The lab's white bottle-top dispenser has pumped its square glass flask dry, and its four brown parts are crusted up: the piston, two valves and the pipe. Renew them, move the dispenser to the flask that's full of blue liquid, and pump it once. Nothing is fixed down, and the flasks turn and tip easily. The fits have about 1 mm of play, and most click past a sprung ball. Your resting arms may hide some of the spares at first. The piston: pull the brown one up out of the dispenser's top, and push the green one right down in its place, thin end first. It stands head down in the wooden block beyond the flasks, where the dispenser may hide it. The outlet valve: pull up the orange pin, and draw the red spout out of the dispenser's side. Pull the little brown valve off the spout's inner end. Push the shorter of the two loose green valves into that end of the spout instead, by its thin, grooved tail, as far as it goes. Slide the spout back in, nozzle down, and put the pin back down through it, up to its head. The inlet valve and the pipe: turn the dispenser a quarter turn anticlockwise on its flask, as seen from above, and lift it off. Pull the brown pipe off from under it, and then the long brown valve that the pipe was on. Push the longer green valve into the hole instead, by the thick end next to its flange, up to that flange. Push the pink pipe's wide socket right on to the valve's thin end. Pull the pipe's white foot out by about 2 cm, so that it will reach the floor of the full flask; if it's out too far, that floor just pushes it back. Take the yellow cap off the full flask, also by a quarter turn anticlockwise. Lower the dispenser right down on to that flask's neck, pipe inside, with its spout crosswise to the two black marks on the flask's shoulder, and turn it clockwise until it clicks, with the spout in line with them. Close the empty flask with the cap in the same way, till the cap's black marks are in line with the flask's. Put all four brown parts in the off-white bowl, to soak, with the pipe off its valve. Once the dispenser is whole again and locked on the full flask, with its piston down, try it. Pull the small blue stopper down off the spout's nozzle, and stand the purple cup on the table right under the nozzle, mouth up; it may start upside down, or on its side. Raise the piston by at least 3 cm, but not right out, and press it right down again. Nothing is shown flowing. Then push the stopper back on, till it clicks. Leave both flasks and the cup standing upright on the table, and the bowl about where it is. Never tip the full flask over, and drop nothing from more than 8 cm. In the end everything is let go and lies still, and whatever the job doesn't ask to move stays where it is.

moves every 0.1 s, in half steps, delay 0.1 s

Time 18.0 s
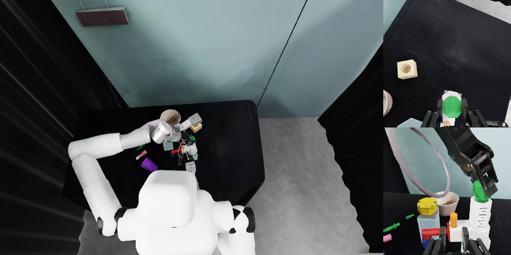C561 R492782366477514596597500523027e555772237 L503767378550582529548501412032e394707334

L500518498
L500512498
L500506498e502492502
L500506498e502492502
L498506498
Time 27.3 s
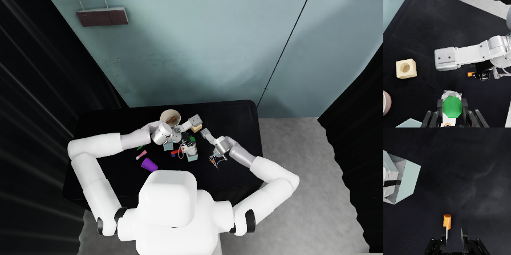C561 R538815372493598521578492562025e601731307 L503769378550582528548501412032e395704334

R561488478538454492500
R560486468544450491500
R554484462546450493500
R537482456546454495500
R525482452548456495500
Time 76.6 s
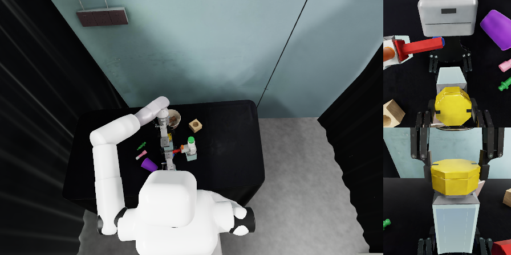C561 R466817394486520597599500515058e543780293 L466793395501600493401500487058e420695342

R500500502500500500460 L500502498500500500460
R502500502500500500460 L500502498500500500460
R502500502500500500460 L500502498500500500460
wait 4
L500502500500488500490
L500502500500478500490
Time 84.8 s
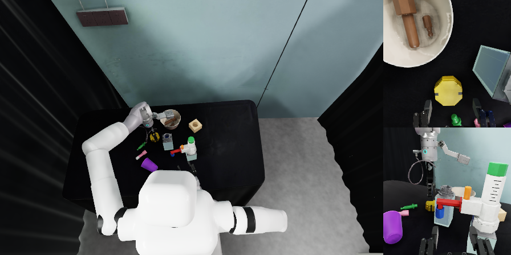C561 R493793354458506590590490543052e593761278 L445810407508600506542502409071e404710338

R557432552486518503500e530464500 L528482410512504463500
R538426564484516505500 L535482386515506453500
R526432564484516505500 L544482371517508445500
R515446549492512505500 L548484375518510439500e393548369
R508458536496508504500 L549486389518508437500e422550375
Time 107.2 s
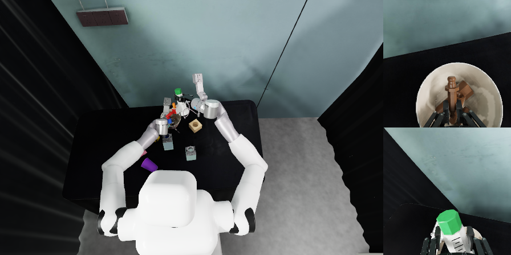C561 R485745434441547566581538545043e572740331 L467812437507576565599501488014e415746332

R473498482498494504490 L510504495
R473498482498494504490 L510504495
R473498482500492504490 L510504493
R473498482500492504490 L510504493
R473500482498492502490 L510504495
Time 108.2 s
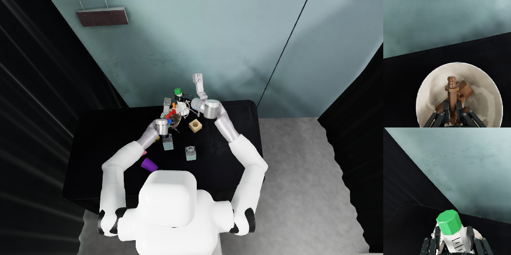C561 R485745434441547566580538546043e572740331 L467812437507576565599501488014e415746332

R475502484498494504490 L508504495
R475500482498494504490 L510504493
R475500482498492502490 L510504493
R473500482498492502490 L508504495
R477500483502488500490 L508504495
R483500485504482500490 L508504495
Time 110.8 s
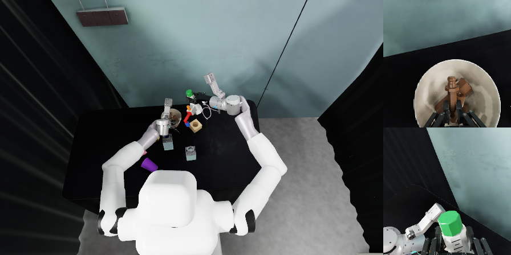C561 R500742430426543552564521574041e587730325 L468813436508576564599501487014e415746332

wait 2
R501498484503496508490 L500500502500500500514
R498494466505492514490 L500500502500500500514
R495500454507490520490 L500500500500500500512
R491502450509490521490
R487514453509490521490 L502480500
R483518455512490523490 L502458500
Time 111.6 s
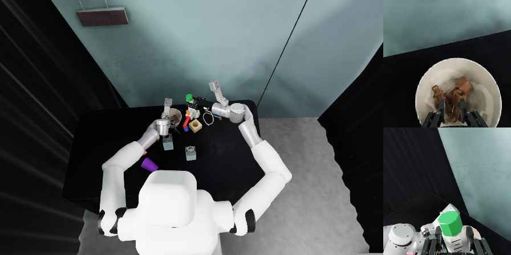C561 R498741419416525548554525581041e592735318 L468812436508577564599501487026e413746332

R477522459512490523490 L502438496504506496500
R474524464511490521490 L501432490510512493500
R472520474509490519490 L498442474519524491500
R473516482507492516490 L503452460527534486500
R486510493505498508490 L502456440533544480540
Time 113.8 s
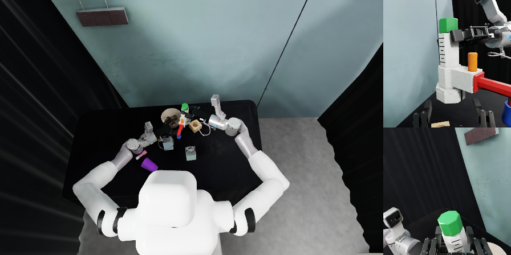C561 R492745411409503542542525587041e592743313 L486771406588489547547501412071e387751311

L542492523
L535494520
L529496514
L514500507500500500460
L506500502500500500460
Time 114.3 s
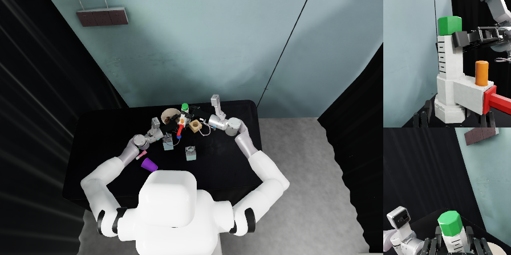C561 R492745411409503542542525587041e592743313 L494770410588489546547501412066e393752316

L500500502500500500460
L500500500500500500460
L500500500500500500460
L500500500500500500460
hold
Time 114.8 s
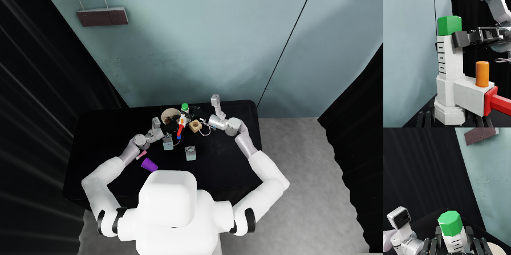C561 R492745411409503542542525587041e592743313 L494770411588489546547501412056e394752317

hold
hold
hold
R500500500500500500514
R500500500500500500514
R500500500500500500512
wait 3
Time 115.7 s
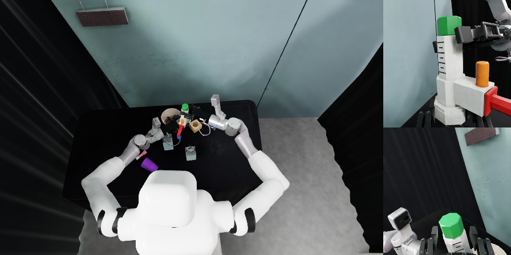C561 R492745411409502542542525587054e592743313 L494770410588489546547501412056e394752317

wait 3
R500504500504496494500
R500506500509492487500
R502506502511488483500
R502506502513488479500
R502504504515488479500
R500504502515488479500
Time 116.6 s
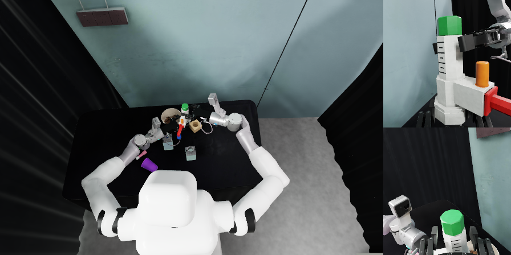C561 R492746411407512535536511593054e591740316 L494770411588489546547501412056e394752317

R500506502511490483500
R500502502509492487500
R500504502506496494500
hold
hold
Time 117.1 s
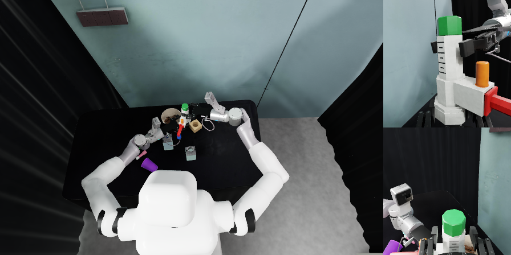C561 R492747411406519530530500595054e590736320 L494770411588489546547501412056e394752317

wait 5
R500502500500500500492
R502502500500500500492
R502502500500500500460
R500502500500500500460
R500502500500500500465
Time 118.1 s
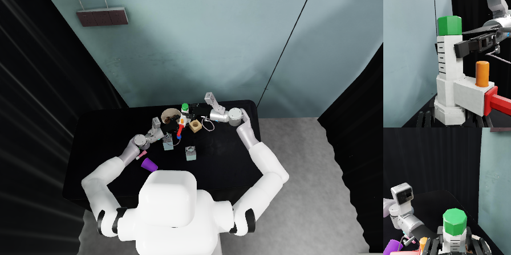C561 R492747411406519529530500595035e590737320 L494770411588489546547501412056e394752317

R502502500500500500465
R502502500500500500465
hold
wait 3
L500500500500500500517
L500500500500500500517
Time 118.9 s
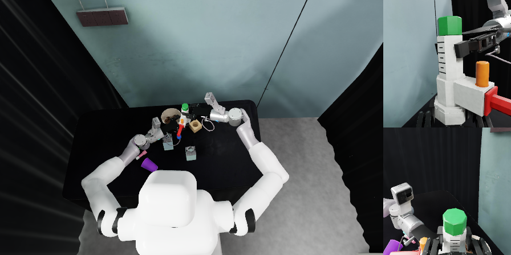C561 R492747411406519529530500595036e590737320 L494770411588489546547501412056e394752317

L500500500500500500515
R498490500 L500506500
R498490500 L500506500
R498490500 L500504500
R498492500
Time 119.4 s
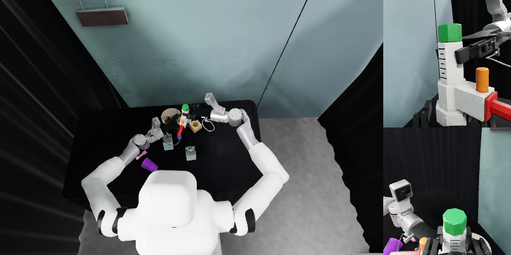C561 R492749411407520529530500595036e590737320 L494770411588488546547501412072e394752317

R498496500
hold
L483504491
L469506484
L442510472498500502500
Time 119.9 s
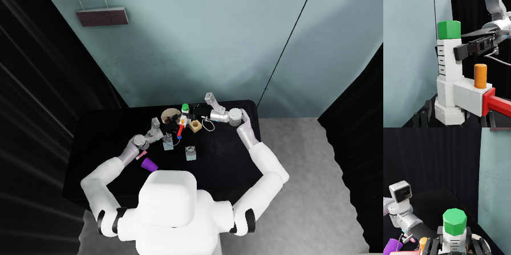C561 R492748411406520529530500595036e590737320 L492770409588489546547501412072e390750314

L427510463
L407524460487496519500
L401540460474494534500
L391546463469494546460
L390548467465492550460
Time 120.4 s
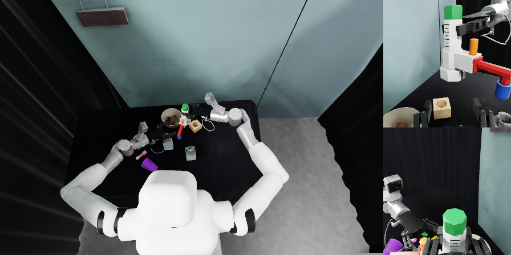C561 R492748411406520529530500595036e590737320 L469780399586516548549496413061e376741303

L388550473465490552471
L388552477465490554489
L391556483465490554500
L393558487467488554500e494480500
L399564488467488552500e503494514
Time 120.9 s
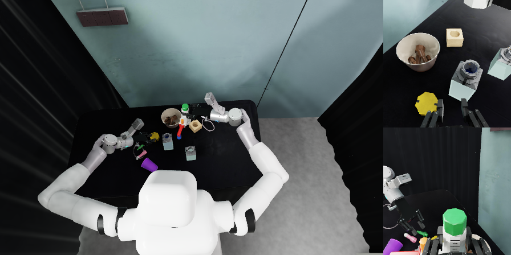C561 R492748411406519529530500595036e590737320 L443795393563566541559494420032e367729297

L405566490467486550500
L421560493473488542500
L437552494478490535500
L456538495484492525500
L472524498491496515500
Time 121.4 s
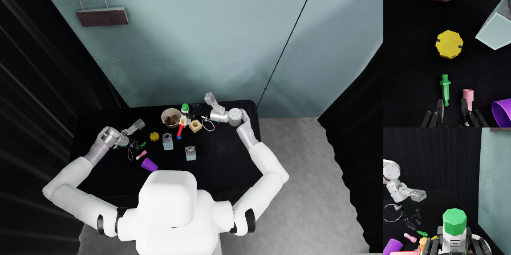C561 R492748411406519529530500595036e590737320 L422811390528593525569499428032e370728304

L484512501497498508500
L494504502
hold
hold
hold
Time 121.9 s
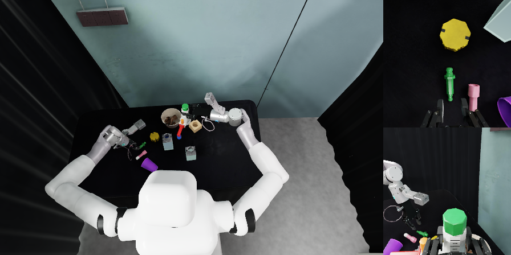C561 R492748411406519529530500595036e590737320 L420814390523595523570500429032e371729306

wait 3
L502514504
L506528506
L510542505
L510546507
L508540505
L506532504
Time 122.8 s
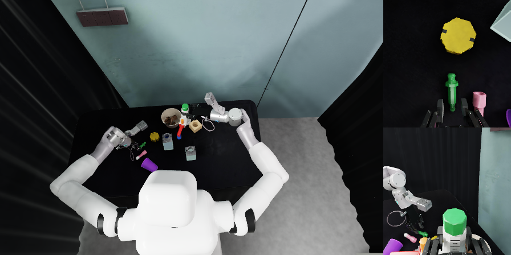C561 R492748411406519529530500595036e590737320 L421822392523595523570500429032e374732309

L504518502500500500468
L502508498500500500468
L500502498500500500480
L500502498500500500488
L500502498500500500487
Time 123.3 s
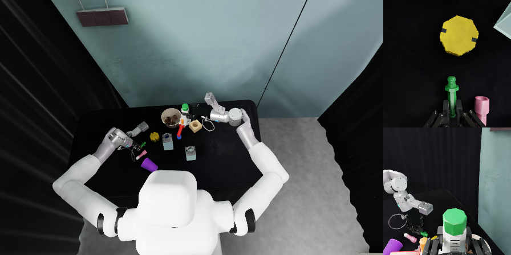C561 R492748411406519529530500595036e590737319 L422824392523595523570501429013e375733309

L500502498500500500488
L500500498
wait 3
R480498495490508505490 L500484500
R457496491483516509490 L500466500
R418498473471524518490 L512444503505502490490
R392498467461534525490 L522434505511504481490
R379498458460532527490 L532432500518504471490
R381496457460530527490 L542430497524506460490
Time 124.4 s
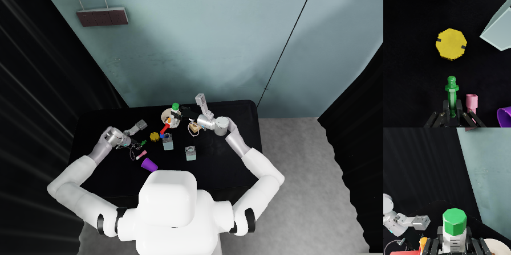C561 R476747410414515548551527582035e587744318 L425814392532591527569497427013e371730305

R412496468471520520490 L550424491529508452490
R436494470483510513490 L555416488533508446490
R475496490492506506490 L557416486530508444490
R487496491e488514495 L555420486531508446490
Re494510494 L549434487525508454490
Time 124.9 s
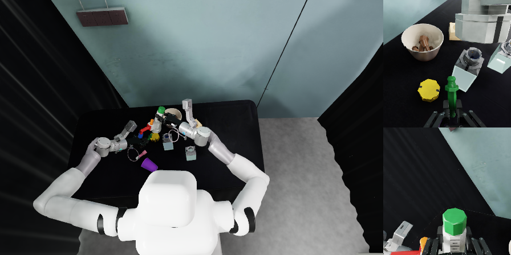C561 R460746405420515557557548567035e576754319 L440792390570556544559488420013e365728291

L541446487520506461490
L528460494514504473490
L518476497511502483490
L510486501505502492490
L504496502
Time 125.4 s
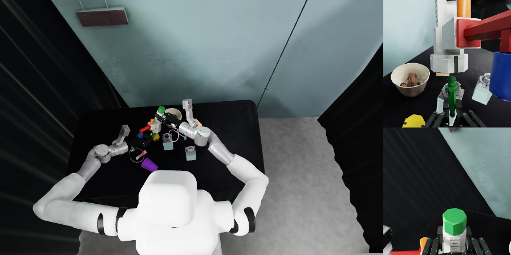C561 R460746405419515557557548567035e575755318 L448781388584528547552486416013e365730288

L500496504
L500494504
L500494502
hold
hold
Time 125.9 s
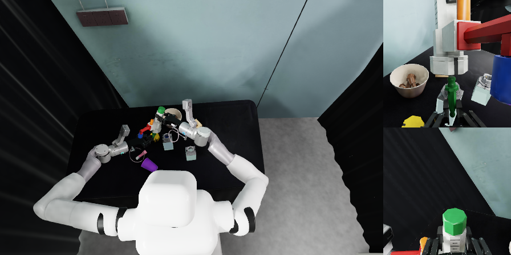C561 R460746404419515557556548567035e575755318 L448781388584528547552485416013e365730288

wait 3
L504490506
L509478513
L511472515502500498490
L509474513
L507482510
L506484508
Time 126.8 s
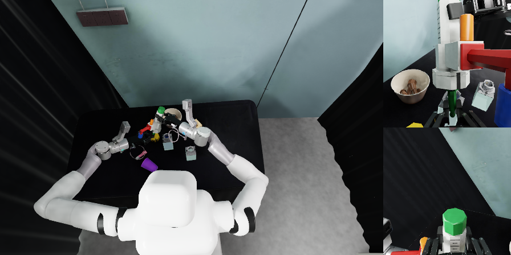C561 R460746404419515557556548567035e575755318 L450776391584527547552485416013e365730290

L506486506
L506488506
L506486506
L506484508
L506482508
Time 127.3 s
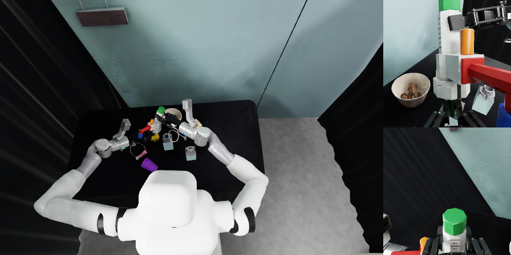C561 R460746404419515557556548567035e575755318 L451773392584527547552485416013e365730290

L506484506
L506488506
L504490504
R498504498 L504490504
R498504498 L504490504
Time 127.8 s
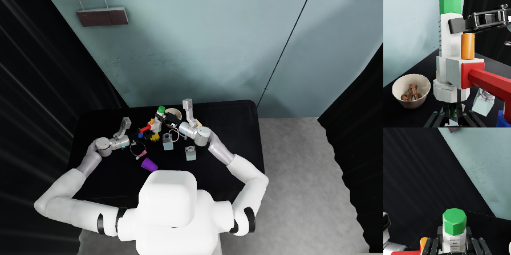C561 R460745405420514558557548567035e575755318 L451772393584528547552485416013e365729291

R498504498 L504490504
R500504498 L504492502
L504494502
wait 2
R512490505 L500498500502500500517
R523480513 L500498500502500500517
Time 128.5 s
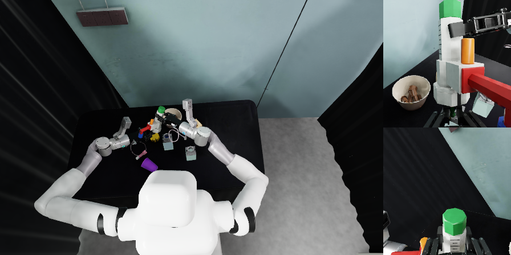C561 R461745404419515557556548567035e576755318 L452771393584527547552485416014e365729291

R540466524 L498502500500500500514
R554450533 L496506500
R550452533504506502490 L479502489
R538462528504506502490 L465496480
R519478515 L456502477496498506500
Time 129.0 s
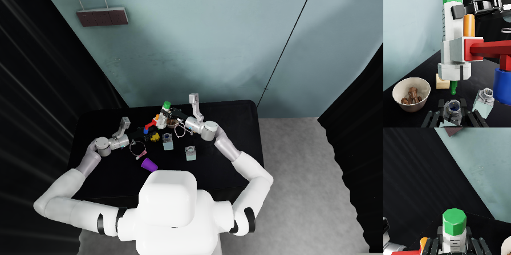C561 R468739408419515556556549567035e579751319 L449769392584526547551486415028e365728289

R513484513 L458510477495498510500
R509488509 L465538478487498523500
R509488509 L469562484480498533500
R509488509 L469586484475496548509
R509488509 L461604482470496558509
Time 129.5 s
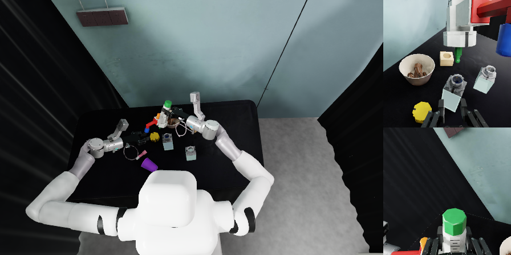C561 R469738408419515557556549567035e580751319 L440779388575548545556487418030e363725286

R508492507 L465610478466496560507
R504496506 L465610482468496560500
R502498504 L473596482471498554500
L475584486475498546500
L481560491482498533500
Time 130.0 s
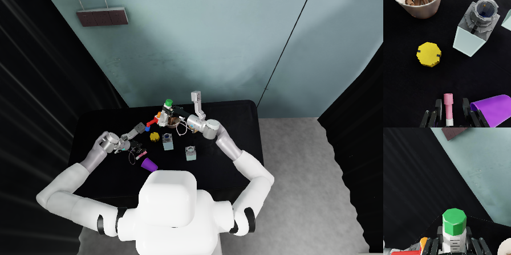C561 R470737410420514558557548567035e580751319 L430806383536589527564497423038e367728297

L488542495487498521500
L494520496495500510500
L498508498
L496504498
L496504498
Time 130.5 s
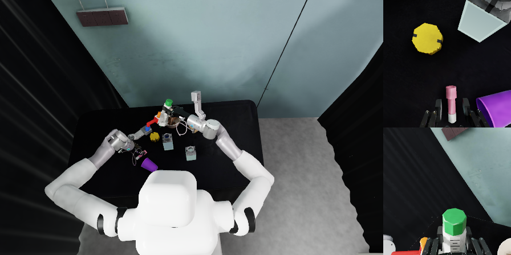C561 R470737410420514558557548567035e580751319 L428813382524595521565500424038e371731304

L498504498
L498502498
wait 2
L502516500
L506530504
L510542503
L510546505
L508540503
L508532503
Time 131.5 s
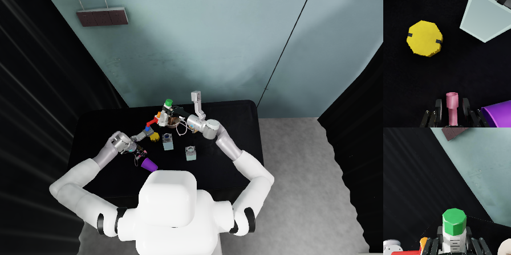C561 R470737410420514558557548567035e580751319 L430821383524595521565500424038e373733306

L504518502500500500462
L502508500500500500462e503494508
L500502500500500500474e500492506
L500500498500500500480
L500500498500500500480
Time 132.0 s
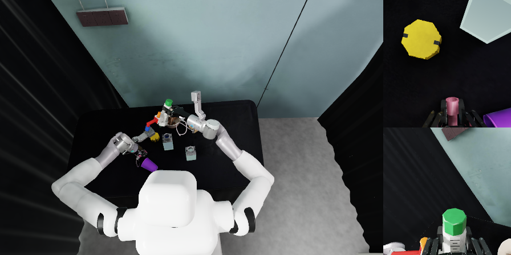C561 R470737410420514558557548567035e580751319 L431824384524595521565501424020e373733307

L500500500500500500480
L500502500
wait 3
L500484500
L500466500
L510438507505502488490
L521418515510504475490
L531402522517504459490
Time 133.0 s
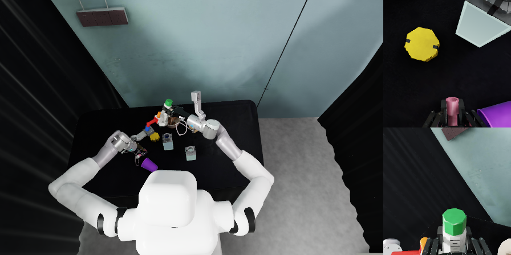C561 R470737410420514558557548567035e580751319 L432816384529593522564498423020e372731305

L544392527525506446490
L546394529528504442490
L552400525530500442490
L558408522535496446490
L561412520537494450490
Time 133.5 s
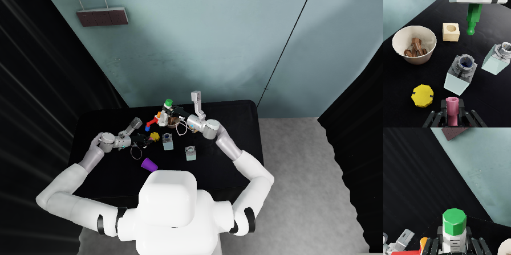C561 R470737410420514558557548567035e580751319 L446789391569560540557488419020e366728295

L559426512534492462490
L553440509528492470490
L540456503521496479490
L528472502513496487490
L514484501508498494490
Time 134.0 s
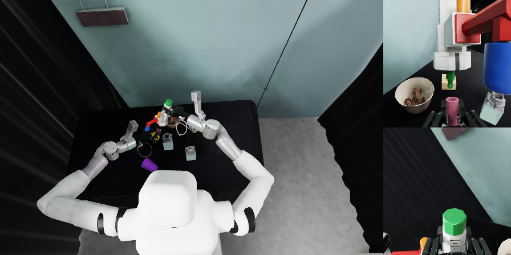C561 R470737410420514558557548567035e580751319 L457773395579526556559492420020e366731291

L508492497
L502496500
L502496500
L502496500
L502496500
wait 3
L499500508506504502490
L497502516512506501490
L493504514508502499490
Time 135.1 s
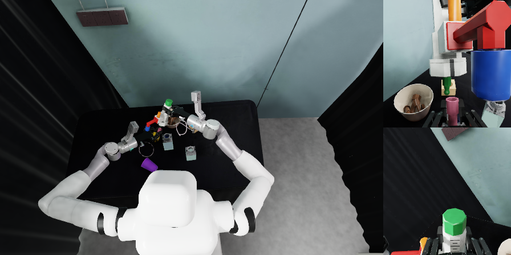C561 R470737410420514558557548567035e580751319 L459772395580521556558495419020e367733292

L496504506
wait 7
L500496502
L502492502
L504488504
L504484506
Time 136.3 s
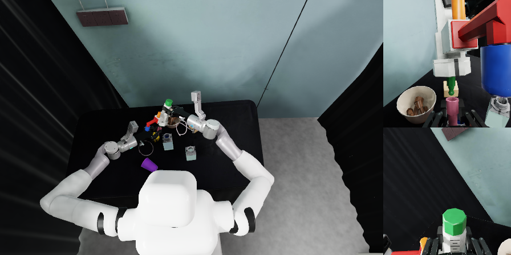C561 R470737410420514558557548567035e580751319 L459772397581520556557497418021e367733293

L504482506
L506482506
L506482506
L506480506
L506480506
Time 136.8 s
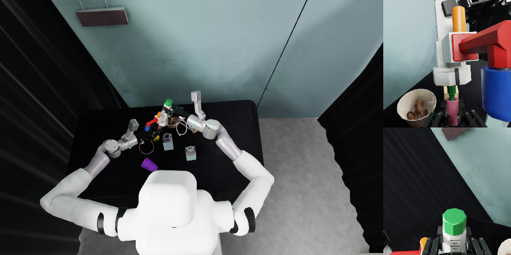C561 R470737410420514558557548567035e580751319 L460769398581520556557497418021e367733294

L506480506
L504486504
L504488502
L502492502
L502492502
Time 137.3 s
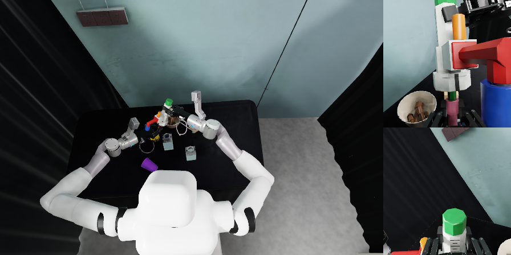C561 R470737410420514558557548567035e580751319 L460767398580521556557497418021e367733294

L502492502
L502492502
L502494502
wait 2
L500498500500500500517
L500498500500500500517
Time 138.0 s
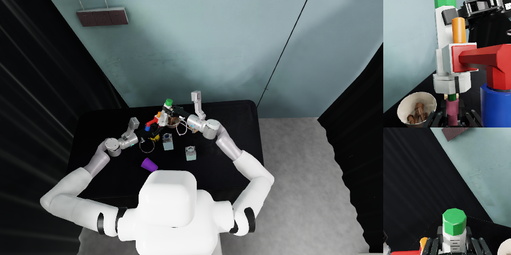C561 R470737410420514558557548567035e580751319 L461767398581520556557497418021e367733294

L500498500500500500515
hold
L500504500
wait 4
L492520495500498502500
L485538489502496502500
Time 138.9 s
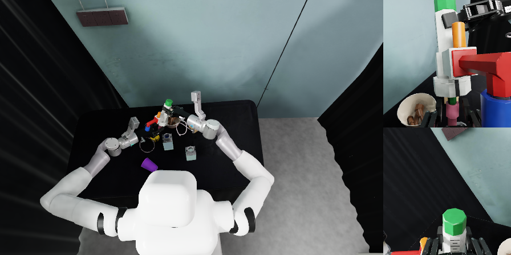C561 R470737410420514558557548567035e580751319 L461767398580520556558497418036e367733294

L481556483502494502500
L479564481500492504500
L483556481500494504500
L487542485500496502500
L492524493
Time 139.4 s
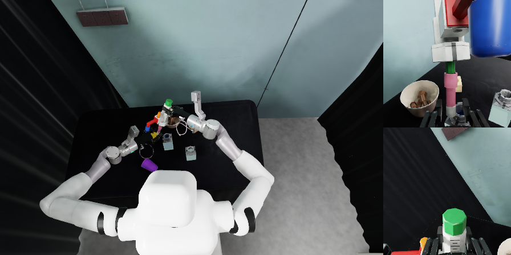C561 R470737410420514558557548567035e580751319 L457779395577520561562500421036e367734291

L496510496
hold
hold
L500502504500500500490
L503506508500500500490
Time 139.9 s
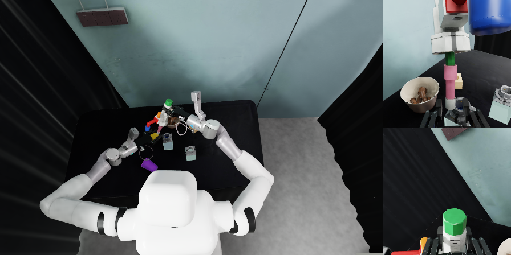C561 R470737410420514558557548567035e580751319 L456780394577521561562500422035e367735291

L504504506500500500466
L504500502500500500472
L502500500500500500484
L502500500500500500485
L502500500500500500485
L502500500500500500485
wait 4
L498508498
L496516496
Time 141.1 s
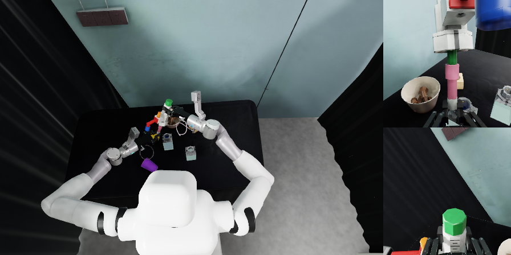C561 R470737410420514558557548567035e580751319 L456781395576521561563500422016e368736291

L492522495
L490526493
L492524495
L492522495
L494514496
